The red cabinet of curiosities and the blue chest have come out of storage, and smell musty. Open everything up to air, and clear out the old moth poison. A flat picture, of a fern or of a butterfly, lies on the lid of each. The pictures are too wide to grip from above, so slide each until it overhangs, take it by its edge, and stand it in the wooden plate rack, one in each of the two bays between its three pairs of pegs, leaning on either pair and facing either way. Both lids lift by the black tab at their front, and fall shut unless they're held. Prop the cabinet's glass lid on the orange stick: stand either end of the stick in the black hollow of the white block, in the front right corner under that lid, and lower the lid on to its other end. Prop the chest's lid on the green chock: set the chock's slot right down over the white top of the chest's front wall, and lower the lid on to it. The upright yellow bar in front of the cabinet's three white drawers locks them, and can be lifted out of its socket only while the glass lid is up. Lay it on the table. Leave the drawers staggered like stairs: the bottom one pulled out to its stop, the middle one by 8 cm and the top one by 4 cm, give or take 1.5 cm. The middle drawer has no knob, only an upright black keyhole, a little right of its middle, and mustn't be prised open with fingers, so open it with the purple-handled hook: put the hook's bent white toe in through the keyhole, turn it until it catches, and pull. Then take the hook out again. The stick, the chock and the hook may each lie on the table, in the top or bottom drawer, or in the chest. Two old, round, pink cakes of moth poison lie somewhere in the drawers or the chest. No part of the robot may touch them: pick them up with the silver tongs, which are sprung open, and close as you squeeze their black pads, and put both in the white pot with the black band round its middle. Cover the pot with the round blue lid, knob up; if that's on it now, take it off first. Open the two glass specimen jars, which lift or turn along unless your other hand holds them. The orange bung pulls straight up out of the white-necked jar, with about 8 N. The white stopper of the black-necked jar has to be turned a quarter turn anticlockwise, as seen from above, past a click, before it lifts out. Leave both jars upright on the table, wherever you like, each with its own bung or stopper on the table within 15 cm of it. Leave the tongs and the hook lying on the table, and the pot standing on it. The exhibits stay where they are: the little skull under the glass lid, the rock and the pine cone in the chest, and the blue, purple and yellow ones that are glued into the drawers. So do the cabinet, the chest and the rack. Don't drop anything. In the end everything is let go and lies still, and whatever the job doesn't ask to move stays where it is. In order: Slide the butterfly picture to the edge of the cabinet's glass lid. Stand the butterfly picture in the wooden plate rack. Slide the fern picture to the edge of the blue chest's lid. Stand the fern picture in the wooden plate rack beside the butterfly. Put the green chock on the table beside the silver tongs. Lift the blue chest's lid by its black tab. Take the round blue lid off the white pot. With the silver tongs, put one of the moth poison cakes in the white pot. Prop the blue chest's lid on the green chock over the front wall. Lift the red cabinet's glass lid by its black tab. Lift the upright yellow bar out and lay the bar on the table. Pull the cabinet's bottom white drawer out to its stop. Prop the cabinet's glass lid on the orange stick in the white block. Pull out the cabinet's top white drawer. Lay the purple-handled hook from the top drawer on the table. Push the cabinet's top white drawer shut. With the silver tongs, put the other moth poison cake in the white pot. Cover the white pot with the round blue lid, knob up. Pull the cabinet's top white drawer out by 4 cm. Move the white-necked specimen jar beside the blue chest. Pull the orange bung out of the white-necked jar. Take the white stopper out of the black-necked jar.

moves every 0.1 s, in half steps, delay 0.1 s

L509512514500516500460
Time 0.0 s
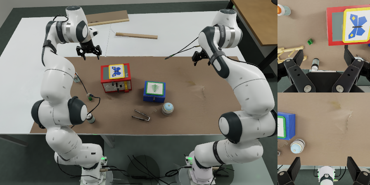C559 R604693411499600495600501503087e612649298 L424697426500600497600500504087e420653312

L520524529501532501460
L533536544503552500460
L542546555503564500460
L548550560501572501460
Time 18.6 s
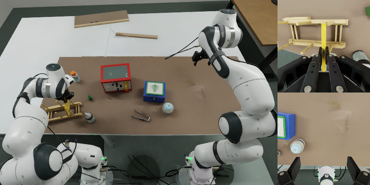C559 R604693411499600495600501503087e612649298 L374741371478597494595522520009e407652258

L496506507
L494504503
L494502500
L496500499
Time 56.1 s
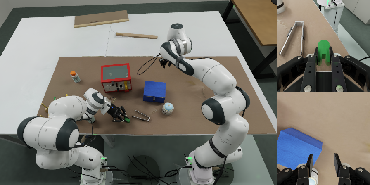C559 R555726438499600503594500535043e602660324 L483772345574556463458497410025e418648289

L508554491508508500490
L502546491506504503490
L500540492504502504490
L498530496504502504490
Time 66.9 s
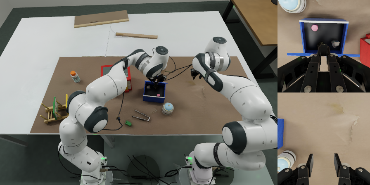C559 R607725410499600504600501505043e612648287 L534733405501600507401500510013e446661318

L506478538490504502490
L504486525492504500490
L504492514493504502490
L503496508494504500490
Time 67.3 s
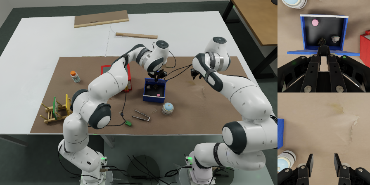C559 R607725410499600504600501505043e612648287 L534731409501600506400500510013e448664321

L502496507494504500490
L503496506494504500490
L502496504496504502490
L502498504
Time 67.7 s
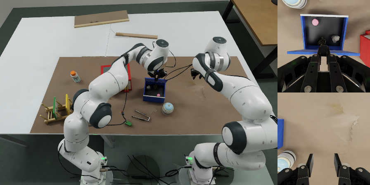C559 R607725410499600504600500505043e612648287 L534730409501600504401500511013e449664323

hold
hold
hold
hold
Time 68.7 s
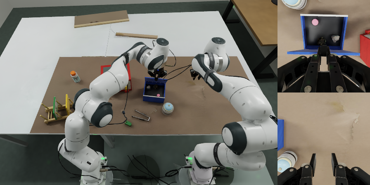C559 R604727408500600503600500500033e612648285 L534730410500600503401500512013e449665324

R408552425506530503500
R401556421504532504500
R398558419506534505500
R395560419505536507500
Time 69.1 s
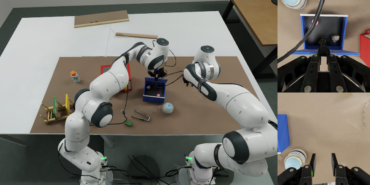C559 R590734396502600502599498485033e610648278 L534730410500600503401500512013e449665324

R394562420505536507500
R394562420503536508500
R396560425503536508500
R399558427503536508500
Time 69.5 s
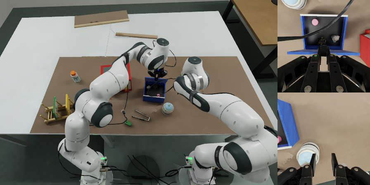C559 R575743384502600501595498468033e608649272 L534730410500600503401500512013e449665323

R406552434502530507500
R411548438500524506500
R440534459500516506500
R465520479502510507500
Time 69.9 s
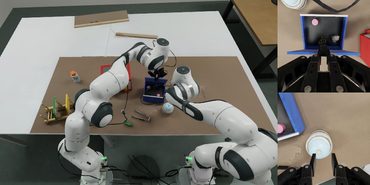C559 R562750374503600499590497457033e607649269 L534730410500600503401499512013e449665323

R483510495503508508500
R490506502503506508500
R490506502503504508500
R490506502503504508500
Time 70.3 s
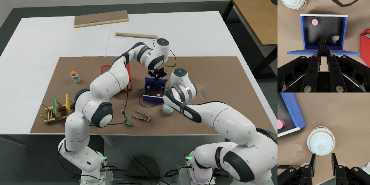C559 R560751373502600499590498456033e607649269 L534730410500600503401499512013e449665323

R494504500503502506500
hold
hold
hold
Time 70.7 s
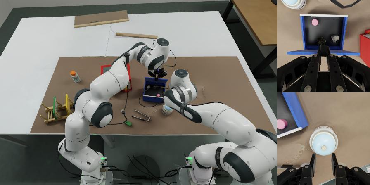C559 R560751373500600500589500454033e607650268 L534730410500600503401499512013e449665323

hold
hold
hold
hold
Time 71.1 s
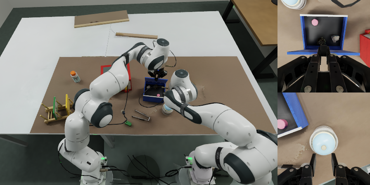C559 R560751373500600501589500454033e607650267 L534730410500600503401499512013e449665323

R503516503
R507532504
R507546504
R503554503
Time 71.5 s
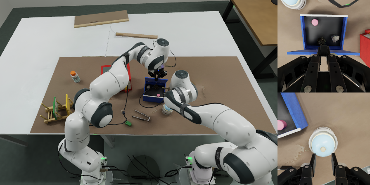C559 R561754374500600502589501454033e607650268 L534730410500600503401499512013e449665323

R499552501
R497550500
R496534502
R494522503
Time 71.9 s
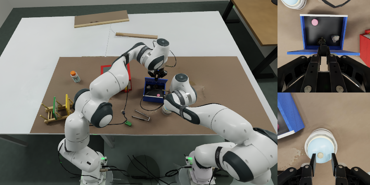C559 R562760373500600502589501454033e606649269 L534730410500600503401499512013e449665323

R494512503
R493508505
R493506505
R494506503
R494506503
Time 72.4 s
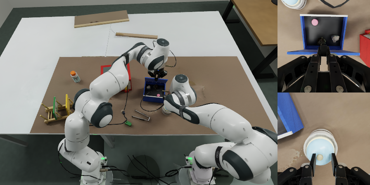C559 R562761373500600501589501454033e606649270 L534730410500600503401499512013e449665323

R494504503
R494502503
R494500503
R496500502
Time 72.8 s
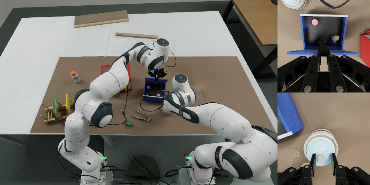C559 R561762373500600501589501455033e606649271 L534730410500600504401499512013e449665323

hold
hold
hold
hold
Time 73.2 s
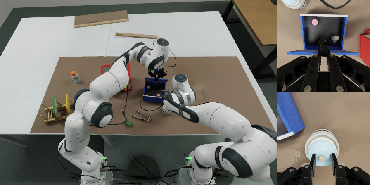C559 R561762374500600501589501455033e606649272 L534730410500600504401499512013e449665323

R501498499500500500466
R501498499500500500466
R501498499500500500468
R504502496499500499485
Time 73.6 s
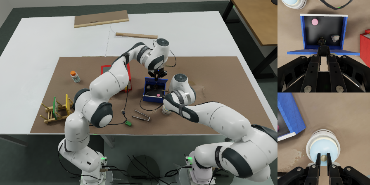C559 R561761374499600501589501455012e606649272 L534730410500600504401500512013e449665323

R503502494499500499487
R503502494499500499487
R504502496499500499487
R504502496
R504502496
R504502496
R504502496
R505482494
R507462493
R522444509499486499490
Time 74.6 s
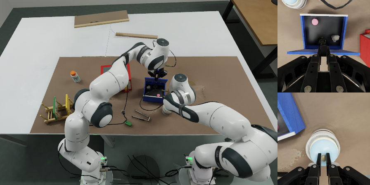C559 R561761373500600499589500455012e606649272 L534730410500600504401500512013e449665323

R534428531500472500490
R557434559501454501490
R573450577501440501490
R584494586504436501490
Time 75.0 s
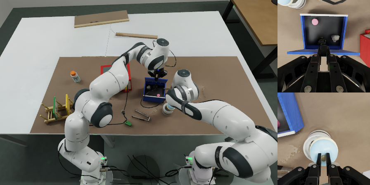C559 R567754377500600498596500473012e608649273 L534730410500600504401500512013e449665323

R587532592504436501490
R579560588506442500490
R571574583507448501490
R553572567508464500490
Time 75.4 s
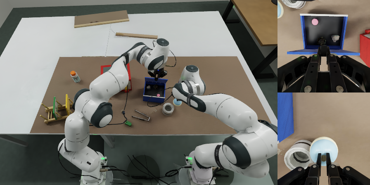C559 R580761386499600497600501503012e609648281 L534730410500600504401500512013e449665323

R538566550508476500490
R525550538510486498490
R517536532511492499490
R514524526510496498490
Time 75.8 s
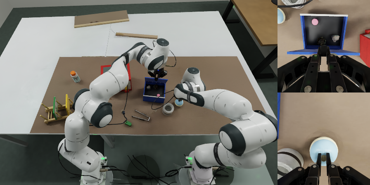C559 R584772390499600496599501513012e609648290 L534730410500600504401500512013e449665323

R515520522508498500490
R512508522508498500490
R511502524510498498490
R510496525511500499490
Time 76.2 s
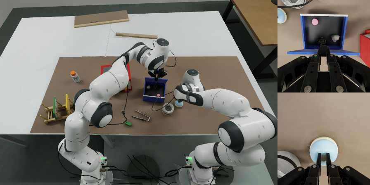C559 R584775389499600496599501513012e609648292 L534730410500600504401500512013e449665323

R510496525511500499490
R511496524510500498490
R510496522510500498490
R508496518508500500490
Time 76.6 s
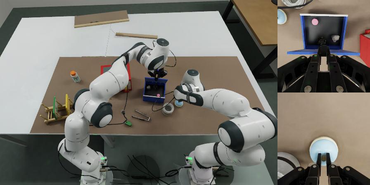C559 R585775391500600498599501514012e609648292 L534730410500600504401500512013e449665323

R505494512
R503496506
R501496501
hold
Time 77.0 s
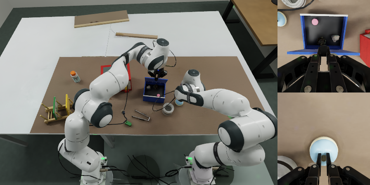C559 R586775393499600500599500514012e609648292 L534730410500600504401500512013e449665323

hold
hold
hold
hold
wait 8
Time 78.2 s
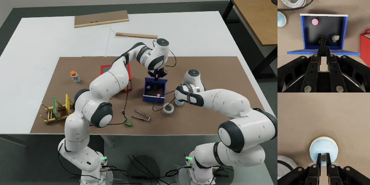C559 R586774393500600501599500514012e609648292 L534730410500600504401500512013e449665323

hold
hold
R500500500499500499521
R500500500499500499521
R500500500499500499521
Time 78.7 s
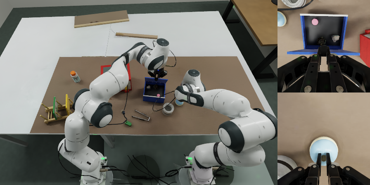C559 R586774393500600501599500514022e609648291 L534730410500600504401500512013e449665323

R500500500499500499511
hold
hold
hold
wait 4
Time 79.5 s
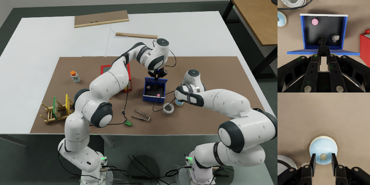C559 R586774392500600500599500514033e609648291 L534730410500600504401500512013e449665323

R497476500
R497452497
R485428492502496504500
R475414486503492506500
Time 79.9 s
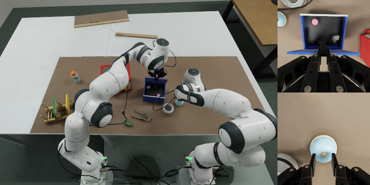C559 R586770392501600500599499514033e609648289 L534730410500600504401500512013e449665323

R446426470512480511534
R417446457521466516534
R392464443522456520532
R382478437524452521519
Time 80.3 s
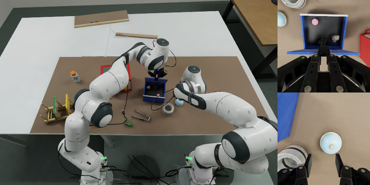C559 R576760389496600505596502527061e610648280 L534730410500600504401500512013e449665323

R375488438528450523506
R372496441528448523500
R370508441528448523500
R368518443527446524500
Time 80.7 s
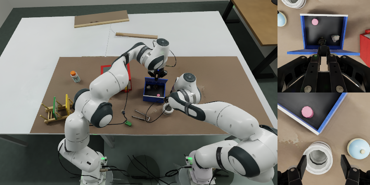C559 R556758380485598514586506551067e612649272 L534730410500600504401500512013e449665323

R367530447527446524500
R367542453527448524500
R368552458527448521500
R368562461527448521500
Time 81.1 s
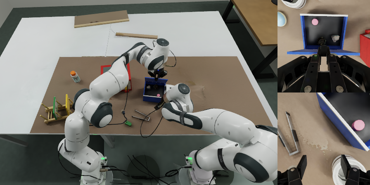C559 R534761370469593519567508574067e613649273 L534730410500600504401500512013e449665323

R371564470526450518500
R374564478526452518500
R401562475525464514500
R422556473522472512500
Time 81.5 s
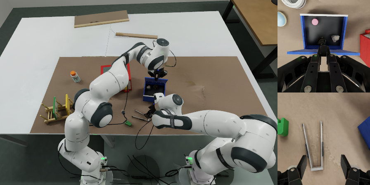C559 R513767361453586518545506589067e608648282 L534730410500600504401500512013e449665323

R458544489517484505500
R486530509514494499500
R506518527511500497500
R516512530508504497500
